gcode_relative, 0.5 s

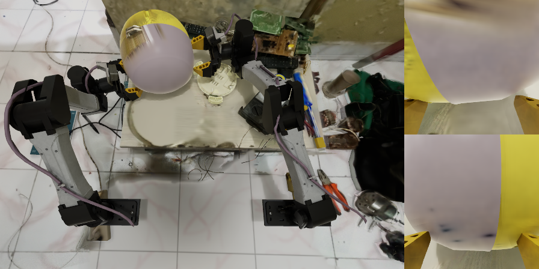R 534 27 95, -21 98 0, 98 21 -1, 94. L 484 247 46, 30 -95 0, -95 -30 -7, 94. Camera 91 -4 644, 27 0 -96, 0 -100 0

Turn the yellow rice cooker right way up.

T1 G91 G1 X-2.7 Y-4.1 Z3.5 A-0.2 B0.8 C-1.2 S94.0
T2 G91 G1 X0.0 Y1.3 Z3.7 A-0.1 B0.1 C-0.2 S94.0
